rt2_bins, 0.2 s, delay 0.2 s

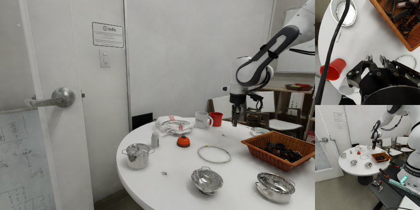R 618 -254 98, 0 -1 -100, -35 94 -1, 30. Camera 430 639 403, 61 -75 -25, -78 -63 1

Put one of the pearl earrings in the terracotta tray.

0 135 126 125 128 128 128 163
